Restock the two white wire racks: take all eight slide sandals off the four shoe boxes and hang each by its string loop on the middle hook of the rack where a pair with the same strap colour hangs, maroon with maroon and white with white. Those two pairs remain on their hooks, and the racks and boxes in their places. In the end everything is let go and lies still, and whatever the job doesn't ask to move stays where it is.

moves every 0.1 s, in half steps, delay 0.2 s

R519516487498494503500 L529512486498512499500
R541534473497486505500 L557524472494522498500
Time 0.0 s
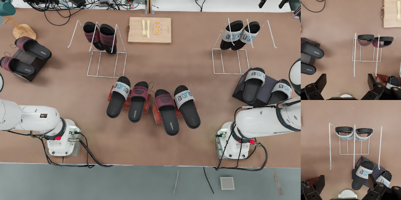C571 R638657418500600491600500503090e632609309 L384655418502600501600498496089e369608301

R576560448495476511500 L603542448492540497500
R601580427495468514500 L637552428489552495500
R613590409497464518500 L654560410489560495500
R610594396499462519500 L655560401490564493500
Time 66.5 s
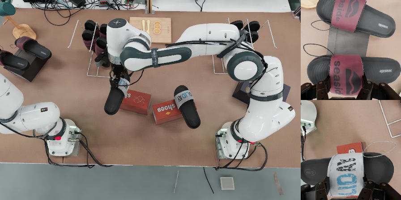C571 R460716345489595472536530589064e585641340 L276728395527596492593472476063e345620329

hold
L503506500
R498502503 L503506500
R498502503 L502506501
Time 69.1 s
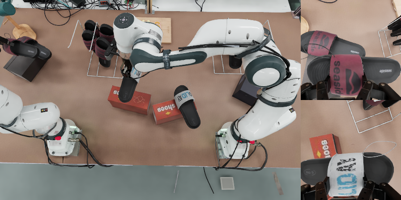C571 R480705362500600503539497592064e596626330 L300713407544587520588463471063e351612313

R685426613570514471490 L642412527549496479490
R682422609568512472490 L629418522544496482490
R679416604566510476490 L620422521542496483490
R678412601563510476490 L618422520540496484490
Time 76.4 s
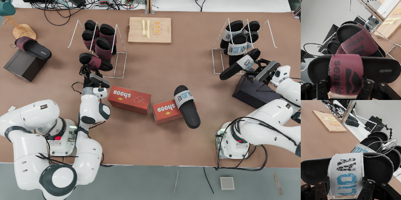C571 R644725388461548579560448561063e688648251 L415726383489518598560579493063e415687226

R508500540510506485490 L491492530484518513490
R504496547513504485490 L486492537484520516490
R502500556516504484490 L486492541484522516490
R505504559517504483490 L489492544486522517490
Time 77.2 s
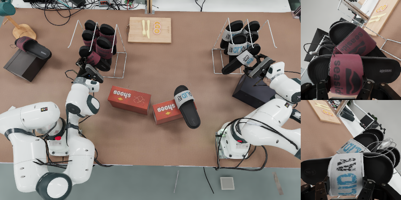C571 R648728399472546584553434553063e695662250 L413725391502532595548583471063e407698221

R501500530509502494490 L489510526491508506490e543484526
R499504526507502493490 L487512525494506505490e549474527
R497510522506500495490e511566498 L490516525494502505490
R495514518505500493490e510568497 L489524522493500503490
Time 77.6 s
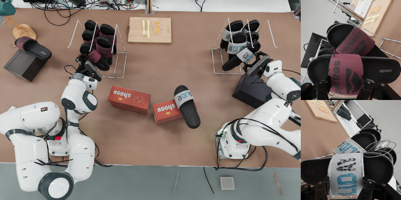C571 R649728404476543587550429549063e698673250 L413724394507536593542584465063e409701223

R496516517505500496490 L493532520492500501490
R493516517505500496490 L497534518492502501490e550456530
R495514514 L500530514493502500490e548450529
R496512509 L501524513
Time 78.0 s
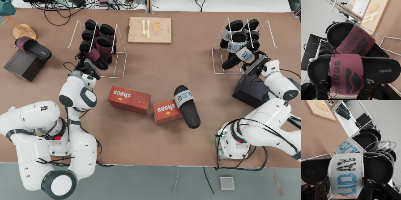C571 R648729406478541588548426547063e700680250 L412724396508538592539584462063e412700225

R498510506e502524501 L499528509492496497490
R500510503 L498530503493496495490
R502510501 L497530500493496495490
R502510501 L497530500493496495490
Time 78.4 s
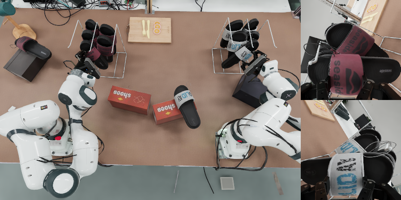C571 R648729407478540589548425545063e700685249 L412724398510538592536585461063e415699226

R502510501 L497530500494496498490
R502508501 L497524500494496498490
R500504500 L498516499
L501506496
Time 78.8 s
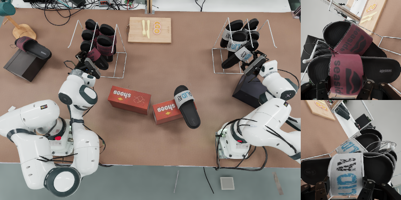C571 R648730407478540589547424545063e700686249 L412726398510539592537584460063e416697227

L502502497
L501500496
hold
hold
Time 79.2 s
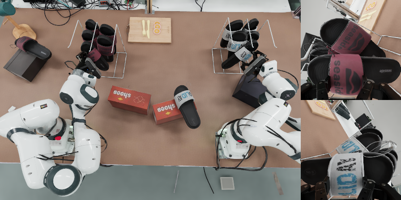C571 R648731407478540589547424546063e700686249 L412728398509541591539583459063e419693229

hold
R500500500500500500522 L498498499502500501522
R500500500500500500522 L498498499502500501522
R500500500500500500522 L498498499502500501522
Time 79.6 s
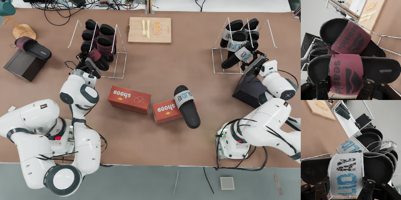C571 R648731407478540589547425546063e700686249 L412728398509541591539583459063e419693229

R500500500500500500517 L500498497502500501516
hold
hold
hold
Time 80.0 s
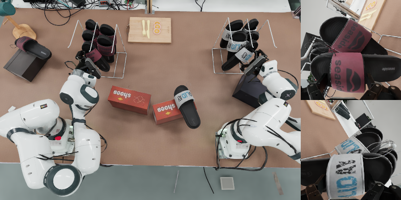C571 R648731408478540589547425546085e700686249 L411728398508541591539583460084e419693229

hold
hold
L496498502
L498498503
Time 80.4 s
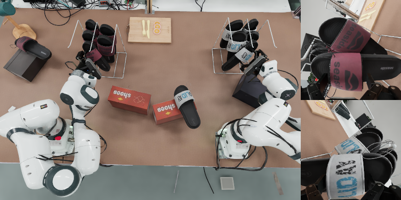C571 R648731408478540589547425546085e700686249 L412728398508541591538583459084e418693228

hold
R499496477 L499494480
R499492453 L498490454503498500500
R505484413484496501500 L497488434518486503500
R513478377468492500500 L500496417529472504500
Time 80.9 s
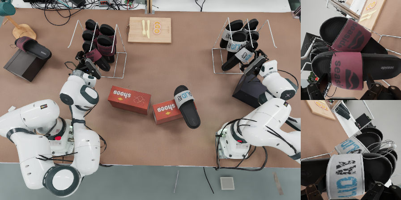C571 R648731408478540589547425546085e700686249 L411728398508540591539583460084e418693228

R569498375454514499505 L499468418524464483505
R611532380440536499505e338180493 L502438428514460459505
R616560408436550501500 L484402457498464433500
R604566436442554506500 L462382478484466418500
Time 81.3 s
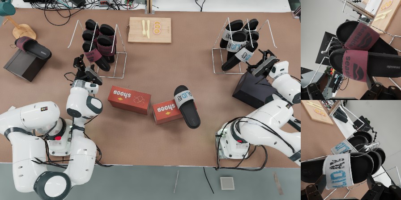C571 R652721401476539589551428546085e694674243 L410721389498523597542588479085e409692222

R577556464453552508500 L434392503475472411500
R565542485461550510500e447398551 L411410518469476412500
R548528497470544508500e460416553 L386446540467480415500
R540520499473540508500 L376468557466482417500
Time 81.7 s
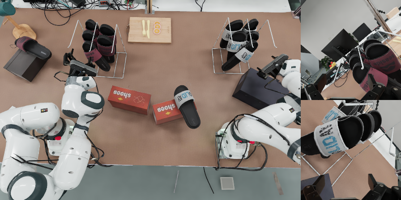C571 R673726392499563578566442547090e676643243 L408695385493519598579561494089e404668223

R534518497477536505500 L361498578466482417500
R526518494478532504500 L351516593464482416500
R517518493478530504500 L341542601464478416500
R511518491479530505500 L332562606461474416500e438332674
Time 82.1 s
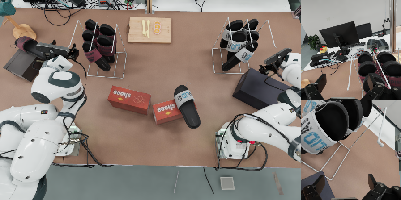C571 R678726394510571570577450539090e673636247 L391685392498532595598519496089e394644231

R506518487480530503500 L325580609459468420500e435344696
R500518486480530503500e450440543 L321586611459462422500
R493518483480530503500e451444539 L317586611461456426500
R489520480480530503500 L314586611462454432500
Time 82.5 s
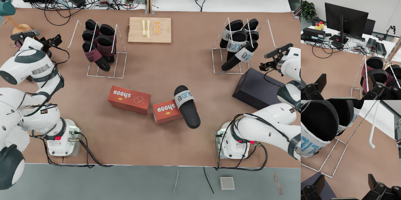C571 R679726395517576563583455532090e670631250 L370691404507546589596474505089e384624248

R474520474478536507500 L315588607462452436500
R459518471479540509500 L315588599463450442500
R438512466478546511500 L321584591463450449500
R424508461480548511500 L325580582462450453500
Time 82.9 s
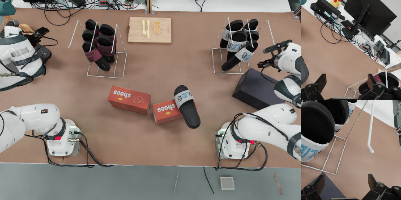C571 R676725394522581554589461523090e667627253 L350702416512558581576443530089e374611271

R406504456480552511500 L332572572464452457500
R392500456482554512500 L336566563464452460500
R380496455484552513500 L340560553465454463500
R375494456488550511500 L343558549464454465500
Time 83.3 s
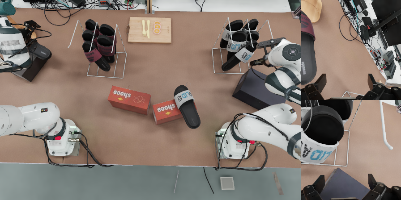C571 R667725390527587540594468507090e663624254 L336710425512568572553434553089e368608289

R377492455490548510500 L348554542464454467500
R381490457491548509500 L350550539465454470500
R385490458490548507500 L359546533464456475500
R387490459491546506500 L364544529466458479500
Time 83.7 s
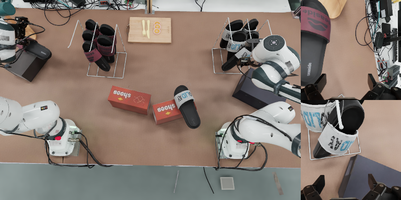C571 R647724382528593525596475486090e663622258 L323716431514577562525437573089e363608302

R386492461490546503500 L368540524465458480500
R387496462490546500500 L369540520462458481500
R386498464488544499500 L375536514463460483500
R386500464487544498500 L376534513466462486500
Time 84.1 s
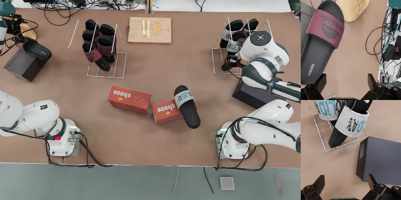C571 R628722374525596515592481467090e664621262 L314720435515585550500449586089e358611312

R385500465488544496500 L380534511465462487500
R383500464488544496500 L381534506462460488500
R383500464489544495500 L386534503463462491500
R382500463489544495500e414456569 L390532503465464495500
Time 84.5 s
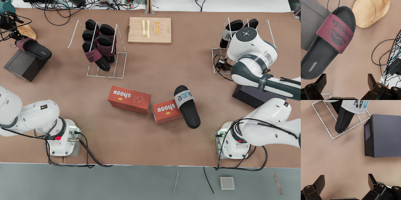C571 R608719364522598503584483449090e661617270 L307721437518592536476468592089e353614319

R383500461487544494500e411460564 L394532501465464497500
R383500461487542494500 L398530499463464496500
R383500461487542494500 L399530497462464498500
R381502460489542495500 L400528496461464500500
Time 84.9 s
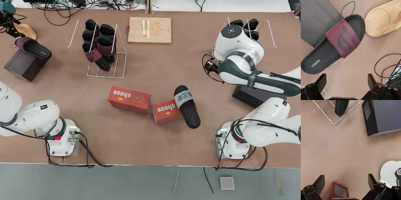C571 R590717356518598494573482434090e655613276 L302722437519595524459486590089e350617326

R380502459490542493500 L401530494464468502500
R380504459489542492500 L404530494469472502500
R384506460489542492500 L406530490468470504500
R387508462489540492500 L404530486463466503500
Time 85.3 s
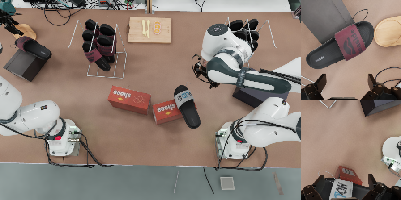C571 R572714347514598486561480423090e648610280 L300721437521597511444503583089e347621333

R406524470489534492500 L407528483462466505500
R423540477491530491500 L408528484464468506500
R444554485491524491500 L410532485467470506500
R457564492496520492500 L413534485468472507500
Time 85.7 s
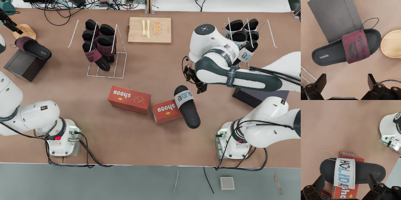C571 R557712340510597479549477416090e642608285 L298721436524597500433516572089e345626338

R468568500497516493500 L415554482471474506500
R478568504500514493500 L417574478473476508500
R487558505500512493500 L422584479479484509500
R491548506500510493500 L426588480484490508500
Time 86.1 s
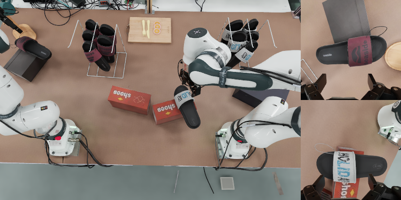C571 R552715337510597476545474414090e638608288 L297722436526596492425525561089e343631343

R491540506501510496500 L428568481489496509500
R490536507501510496500 L426548484493496510500
R490534507501510496500 L423534487495496511500
R491534506501510496500 L423526487496496509500
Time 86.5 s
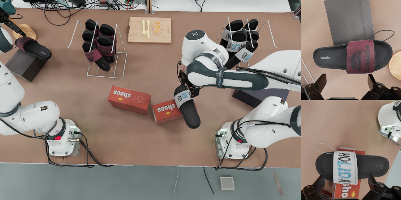C571 R552718337510596475544473414090e636608289 L297730435527595486422530555089e342635347

R492532504501508496500 L423526487496498509500
R495524504501506496500 L424528486496498509500
R496514502 L433528487497498508500
L454526492
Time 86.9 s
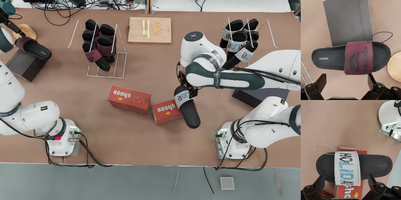C571 R551722337510596475540473412090e634607290 L294731434526596486421529554089e342636348

R499494502 L477518498
R499490502 L492508501
R499490502
R502492501 L503492500
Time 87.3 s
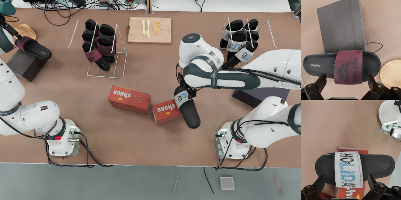C571 R551724337511596475539473412090e632607291 L287735433523596484419528552089e340639350

R503494500 L504492498
R506494499 L505494496
R506496499 L506496495
R506496499 L506496495
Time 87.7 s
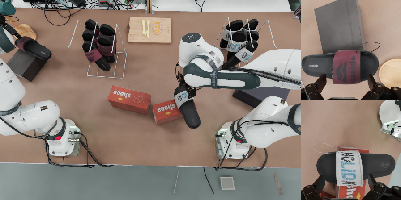C571 R550723338511596476539473412090e632607291 L287735434523596485420527553089e339639350

R506496499 L506496495
R506496499 L506496495
R506496499 L506496495
R506496499 L505496493
R506498499 L505496493
L505498493
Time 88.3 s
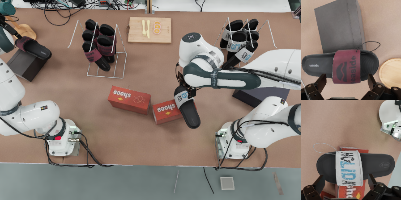C571 R550723338511596475539473412090e632607291 L287735434523596485420527553089e339639350

L505500493
L505502493
L502502497
hold
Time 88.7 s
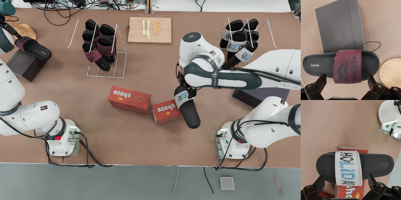C571 R550722337511596475539473412090e633607291 L287734433523596485420528553089e339639350

hold
hold
hold
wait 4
R498518496500498500500 L501516498
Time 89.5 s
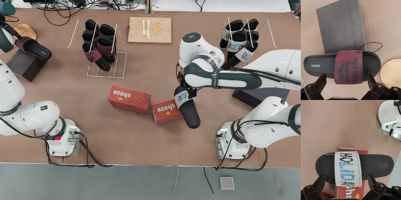C571 R551723337511596475539473412090e633607291 L288734433524596485420528553089e339638349

R500536490 L505534496
R497534490 L505532496
R495528494 L503526500
R490518498 L500514503
R487510501 L498508503
R484508501 L497506505
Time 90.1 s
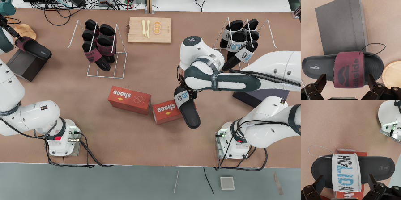C571 R552726336512596475539472412090e633607291 L288738432524596484420529553089e340638349

R484508501 L497506505
R489526495 L502522501
R495542489 L508540499
R500556486 L512552494
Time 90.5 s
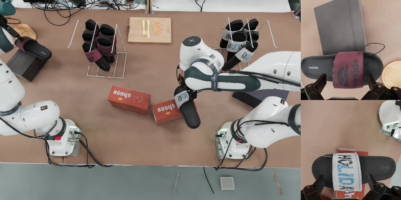C571 R552726336511596476539473412090e632607291 L288738432524596485420528553089e340638350

R503560485 L515556493
R501544488496500499460 L511540495498500499460
R496526492496500499460 L506524499498500499460
R493512495494500501460 L500510503500500500460
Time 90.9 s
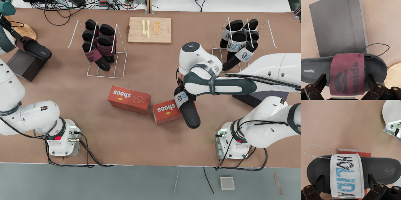C571 R552732335512597477540474412090e631607292 L289744431523596485420528553089e340638350

R491504496496500502460 L497506505500500500460
R491502496496500502460 L498506506500500500460
R492502497496500502460 L497506505500500500460
R492502497496500502460 L497506505500500500460
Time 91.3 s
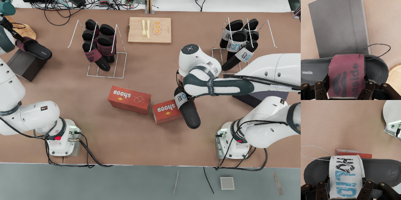C571 R553735334512596477540474412061e630607293 L290746430523596484420528553068e341638350

R492502497 L498506506
R492502497 L498506506
R494502498 L498506506
R496502499 L497506505
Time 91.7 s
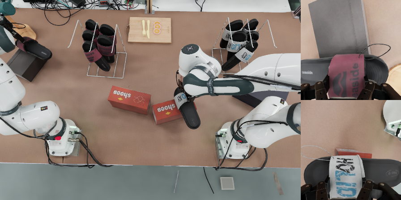C571 R553735334512596476540474412060e630607293 L290746430523596484420528553067e341638350

R497470500 L498476503
R499438502 L499444502
R502394501 L506398492
R506356499 L513358482
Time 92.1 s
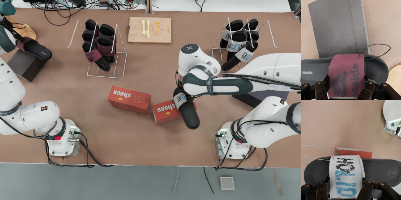C571 R551735334511596475540473413060e630607293 L290746431522596484420528554067e341638350

R511376498 L517374480
R518410498 L516402477
R526450498 L513442478
R528474498502506497490 L512470479
